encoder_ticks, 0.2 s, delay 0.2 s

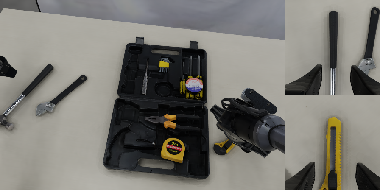R joints 24 105 -53 -37 41 98, 322 -202 61, 32 -28 -90, -65 -76 1, 50. L joints 31 113 -84 -26 64 64, 380 443 121, 28 -29 -91, -36 -92 18, 37. Camera -7 -2 715, 52 9 -85, 17 -99 0
2318,3241,1448,1632,2517,3158,50,2399,3332,1097,1756,2776,2779,37

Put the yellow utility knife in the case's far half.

2313,3327,1474,1541,2426,3271,49,2399,3332,1097,1756,2776,2779,38
